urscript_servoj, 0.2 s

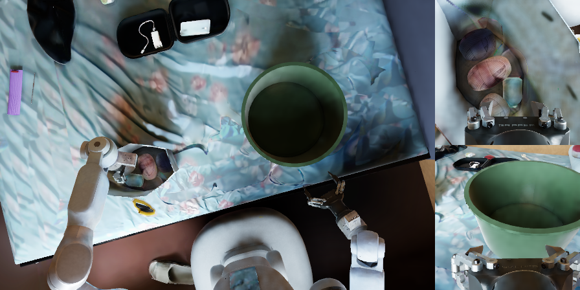R joints -114 76 72 136 19 -33 -38, 290 -335 204, 76 21 -61, 26 -97 0, 103. L joints -47 -54 111 -67 -29 -4 72, 500 348 161, -23 9 -97, -89 37 25, 66. Camera 445 -63 1488, 5 3 -100, -27 -96 -5
servoj([-1.9826, 1.3284, 1.2533, 2.3660, 0.3273, -0.5796, -0.6613]) # right
rq_move(0) # right
servoj([-0.8213, -0.9407, 1.9384, -1.1736, -0.5059, -0.0773, 1.2629]) # left
rq_move(92) # left

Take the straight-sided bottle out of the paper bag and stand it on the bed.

servoj([-0.7385, -0.9350, 1.9547, -1.1755, -0.4843, -0.0710, 1.1795]) # left
rq_move(95) # left
